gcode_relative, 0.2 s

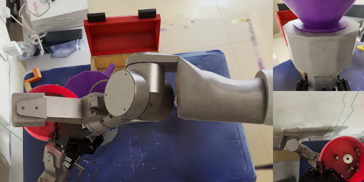R 313 158 371, 1 66 -75, 100 -4 -2, 3. L 393 103 129, 76 -63 -18, -64 -77 1, 54. Camera 153 12 988, 36 -5 -93, -14 -99 0

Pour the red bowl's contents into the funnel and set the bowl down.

T1 G91 G1 X3.1 Y-5.3 Z9.4 A7.2 B4.1 C0.5 S0.0
T2 G91 G1 X0.0 Y0.0 Z0.0 A0.0 B0.0 C0.0 S38.3
